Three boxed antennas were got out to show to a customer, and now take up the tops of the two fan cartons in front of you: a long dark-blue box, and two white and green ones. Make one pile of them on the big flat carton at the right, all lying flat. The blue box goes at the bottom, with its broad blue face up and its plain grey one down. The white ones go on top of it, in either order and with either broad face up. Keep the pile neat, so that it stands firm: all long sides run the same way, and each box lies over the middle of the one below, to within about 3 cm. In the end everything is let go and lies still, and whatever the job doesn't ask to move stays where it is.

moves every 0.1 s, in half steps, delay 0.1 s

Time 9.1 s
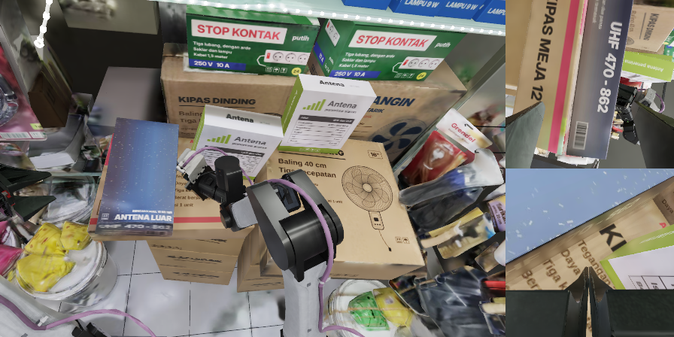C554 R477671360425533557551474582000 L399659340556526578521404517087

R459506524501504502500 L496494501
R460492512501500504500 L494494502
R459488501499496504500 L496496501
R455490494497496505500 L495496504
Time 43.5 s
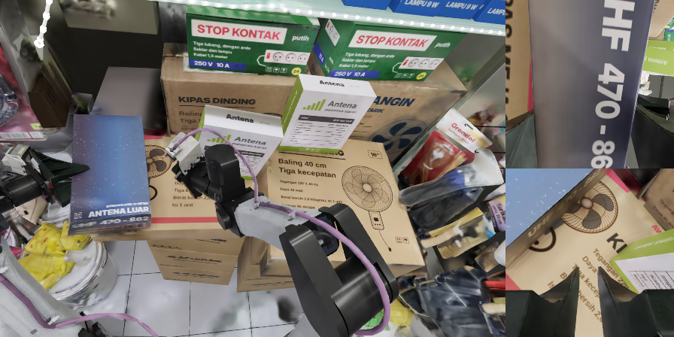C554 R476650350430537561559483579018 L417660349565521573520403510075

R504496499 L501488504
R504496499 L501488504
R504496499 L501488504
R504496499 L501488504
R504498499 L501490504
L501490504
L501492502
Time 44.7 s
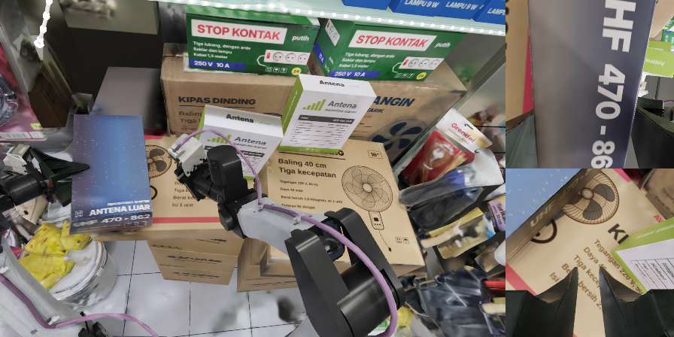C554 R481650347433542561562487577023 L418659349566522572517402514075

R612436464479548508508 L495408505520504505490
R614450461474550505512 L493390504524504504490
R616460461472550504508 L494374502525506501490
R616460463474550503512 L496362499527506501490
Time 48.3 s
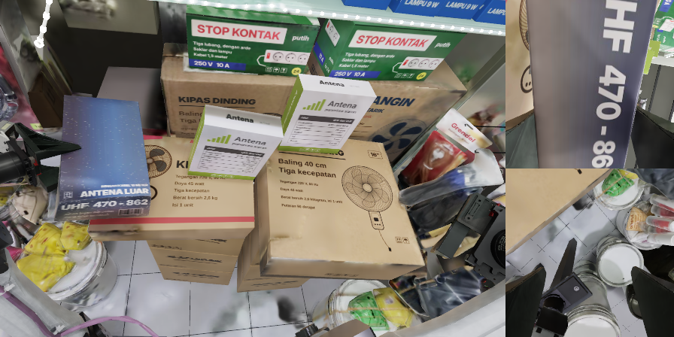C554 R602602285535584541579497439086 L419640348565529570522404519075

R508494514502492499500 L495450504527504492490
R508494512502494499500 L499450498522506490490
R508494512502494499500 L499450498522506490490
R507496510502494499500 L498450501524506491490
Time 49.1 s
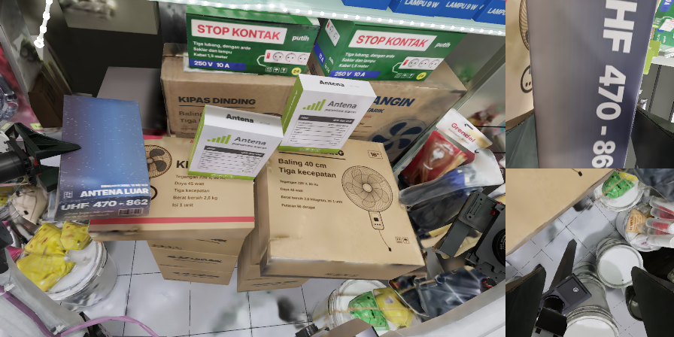C554 R602601285535584542580497440086 L419639348565529570522404519075

R507496510 L495450504527504492490
R507496510 L498452501524506489490
R507496510 L498452499522506490490
R507496510 L498452499524506491490
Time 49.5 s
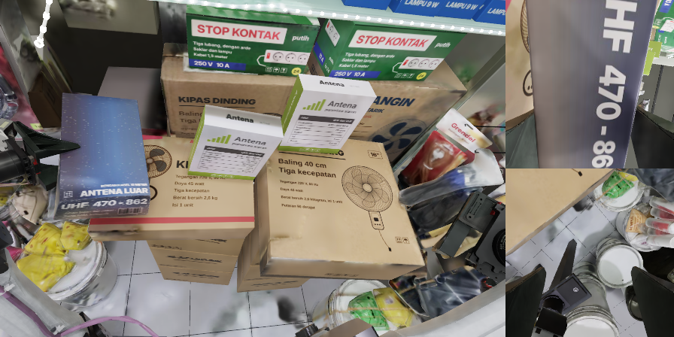C554 R602601285535584542580497440086 L418639349565529570523404519075

R507496510502494499500 L495452504527506494490
R507496510502494499500 L493452506527506494490
R506496513502494499500 L493452504527504494490
R506496513502494501500 L506408498525504493490
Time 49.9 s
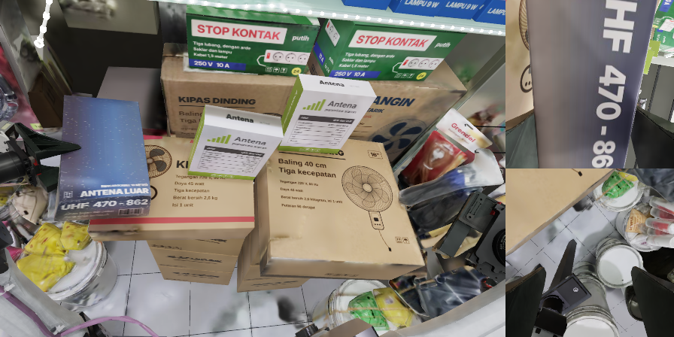C554 R602601285535584542580497440086 L419639348565529570522404520075

R507496510 L518364491518504491490
R507496510 L541326476522508490490
R505496511 L530346487532508495490
R505496511 L537346485539510497490
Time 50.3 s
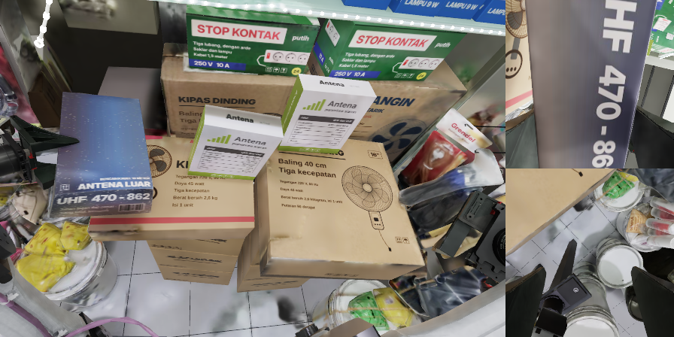C554 R603601285534584542580497440086 L422629345565531569520405524075

R507496510 L554354470538516495490
R507496510 L573348458541520497490
R505496511 L589346454553526504490
R505496511 L562374470553522504490
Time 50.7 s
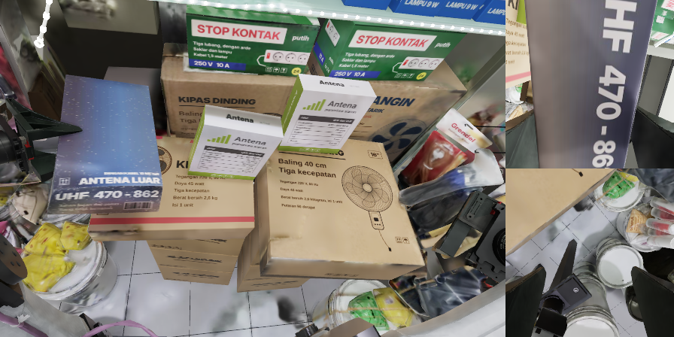C554 R603601285534584542580497440086 L430616341568531567521405522075

R505496511 L567380466554522501490
R505496511 L565398471550522500490
R505496511 L575406464543522498490
R505498509 L582412460540524495490
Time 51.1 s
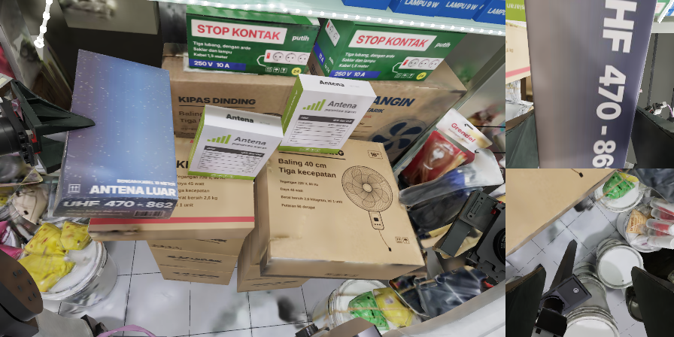C554 R603601286534584542580497441086 L442601335572527564532405504075

R504498505 L562430468532520487490
L562442470525520485490
L566450469519520486490
L581450462515522487490
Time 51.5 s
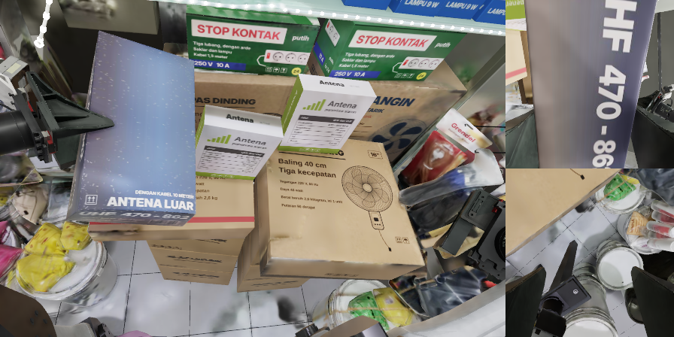C554 R603601286533584543581498442086 L453594330575523562537408489075

L565452465513520486490
L565458467509518487490
L569468472507516490490
L581474471504516493490
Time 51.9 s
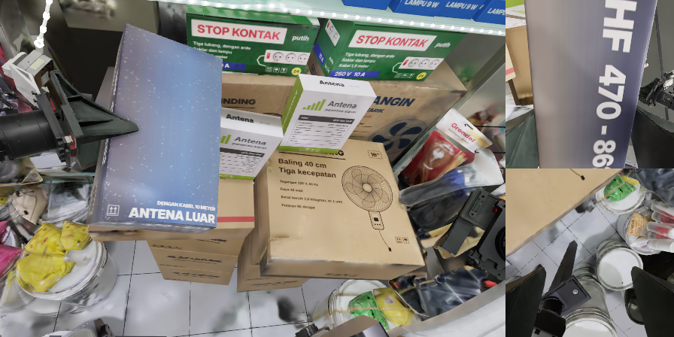C554 R603601287533584544581498442086 L464589326579519559538410478075

L563478472497512490490
L560482479496510493490
L564490490499508498490
L573494494501506502490
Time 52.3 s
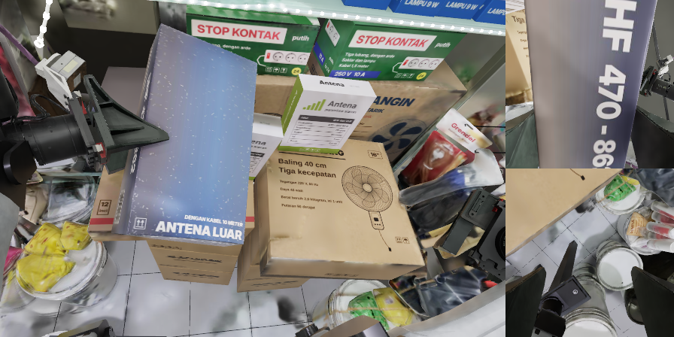C554 R603601287533584544581498442086 L477586321583517553535410473075

L551496498
L551496504502498499490
L557498511504496501490
L570502513503494503490
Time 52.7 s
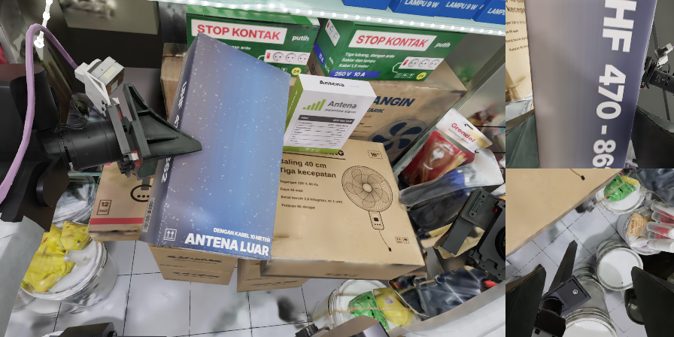C554 R603601287533584544581498442086 L489585318586517548534411470075

L550500515502492501490
L548498522505488503490
L556498528507488502490
L569500530507486502490
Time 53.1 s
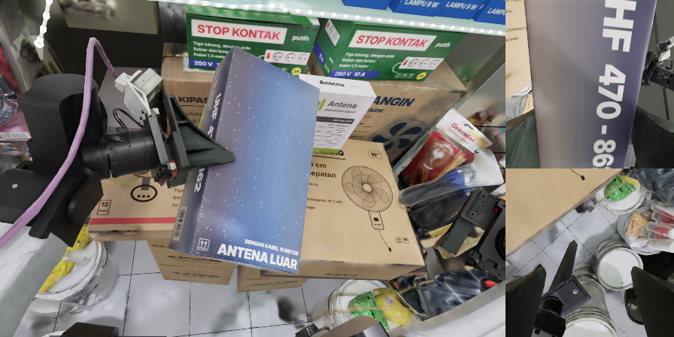C554 R603601287533584544581498442086 L502587315588519544534410471075

L551498531506488500490
L549506540504484499490
L557512548504482499490
L571516552502482499490
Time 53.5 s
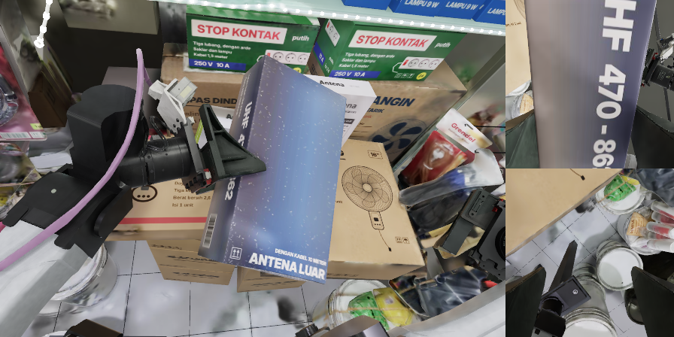C554 R603601287533584544581498442086 L513588313589518542533410470075

L553510547502484499490
L552510552502482499490
L557506552505480496490
L571508552505482496490
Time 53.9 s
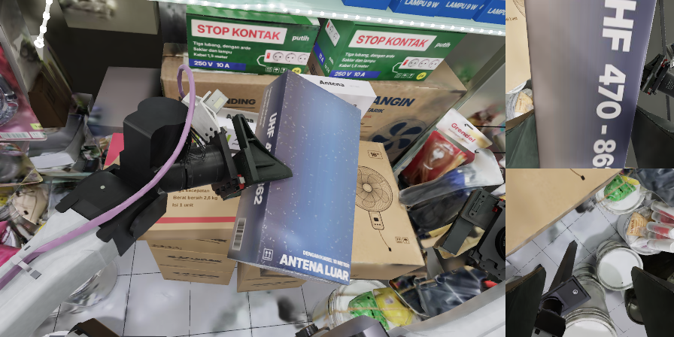C554 R603601287533584544581498442086 L524593315589521541534410474075

L553506547505482496490
L552508552503482495490
L558504556504480493490
L571506559504480491490
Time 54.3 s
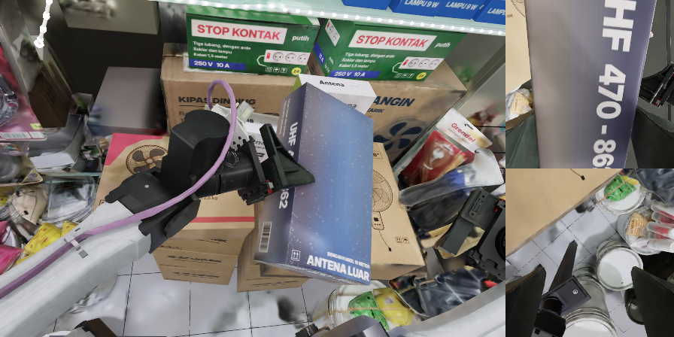C554 R603601287533584544581498442086 L535598316588523541534409478075

L554500551504482493490
L553496554504482493490
L558488558507482488490
L572486563506482486490
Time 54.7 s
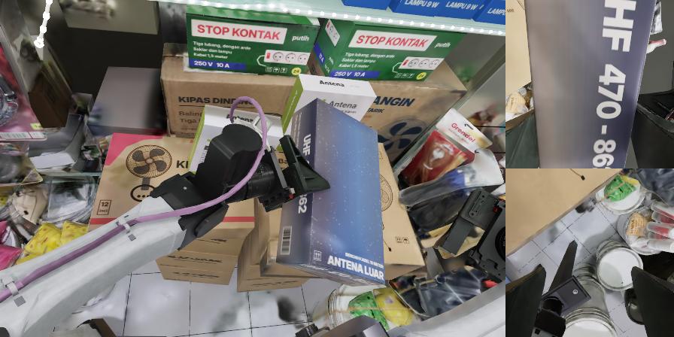C554 R603601287533584544581498442086 L545607318587527541536408485075

L558474556509482487490
L558468558508482485490
L564456565511482480490
L577454572512482476490
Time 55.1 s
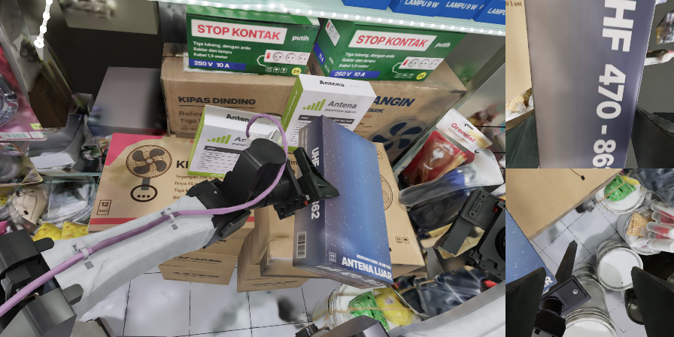C554 R603601287533584544581498442086 L553616320585533541539408492075

L560450564513482480490
L557462563509482481490
L562466565509482481490
L575470572508482477490
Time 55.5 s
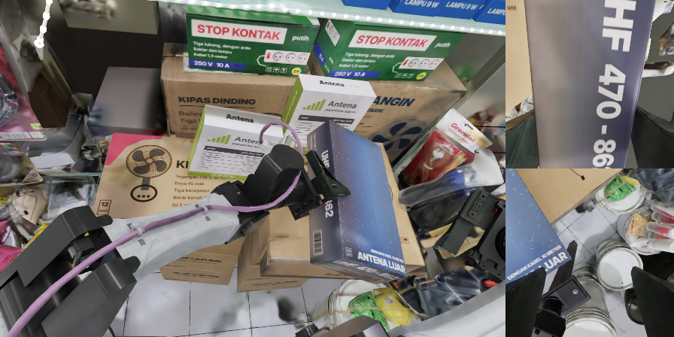C554 R603601287533584544581498442086 L563622324585532542536407498075

L558460565510482478490
L556466565511484480490
L557466569515484481490
L563464574517484479490
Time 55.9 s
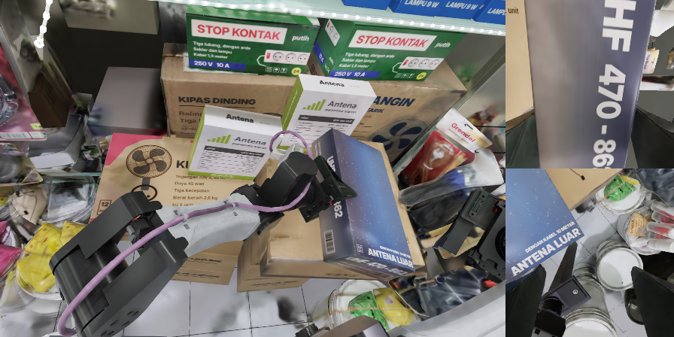C554 R603601287533584544581498442086 L571630328584534542535407504075

L555462568517484480490
L547462562518486482490
L539456557520488482490
L535448557520488482490
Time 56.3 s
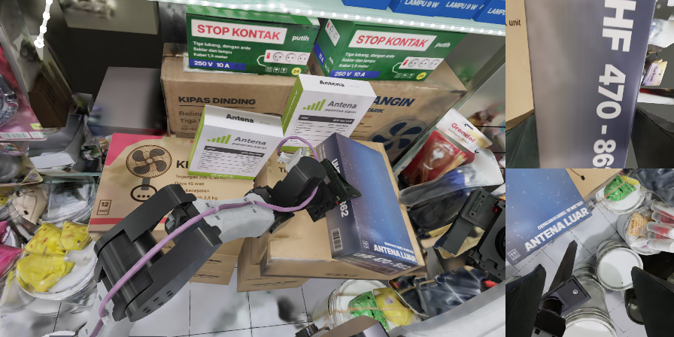C554 R603601287533584544581498442086 L578637331584534543535406506075

L530442554522488481490
L528438552522488481490
L527438551522488481490
L527440551522488481490
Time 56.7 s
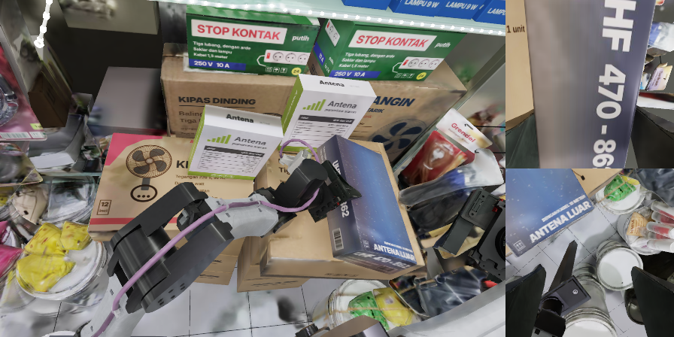C554 R603601287533584544581498442086 L580640333584534543535406506075

L527440551522488481490
L527442551520488482490
L523438550520488482490
L520432546520488482490
